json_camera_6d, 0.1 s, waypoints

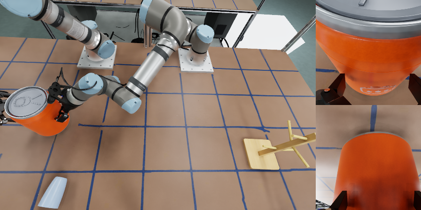R -644 35 701, 70 30 65, -8 -87 49, 89. L -487 30 722, -78 37 51, -10 -87 48, 88. Camera 817, 6 -49 -87
{"right": {"position": [-0.644, 0.035, 0.701], "rotation": [-0.714, 0.389, 0.582, -0.079, -0.871, 0.485], "gripper": 0.089}, "left": {"position": [-0.487, 0.030, 0.722], "rotation": [-0.624, -0.325, -0.711, -0.098, -0.870, 0.484], "gripper": 0.088}}

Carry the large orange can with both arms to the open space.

{"right": {"position": [-0.571, -0.007, 0.669], "rotation": [-0.712, 0.392, 0.583, -0.084, -0.871, 0.484], "gripper": 0.088}, "left": {"position": [-0.418, -0.013, 0.687], "rotation": [-0.626, -0.315, -0.714, -0.109, -0.871, 0.479], "gripper": 0.088}}
